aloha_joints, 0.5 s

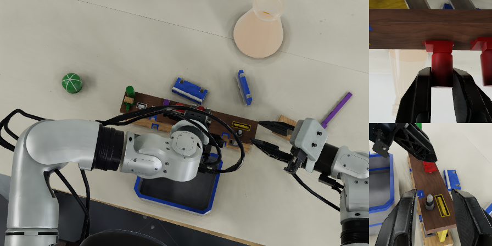R joints -47 -68 46 24 64 -8 70, 314 -130 133, 24 94 -26, 97 -25 -1, 28. L joints -97 32 -91 -9 45 3 -68, 340 -21 105, 70 -3 -71, 5 100 1, 15. Camera 102 -44 918, 25 6 -97, 22 -98 0
[-1.701, 0.552, -1.585, -0.152, 0.777, 0.058, -1.179, 0.18, -0.812, -1.180, 0.795, 0.420, 1.118, -0.141, 1.215, 0.34]

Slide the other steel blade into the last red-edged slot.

[-1.698, 0.527, -1.586, -0.128, 0.778, 0.068, -1.193, 0.00, -0.812, -1.180, 0.795, 0.420, 1.118, -0.141, 1.215, 0.34]
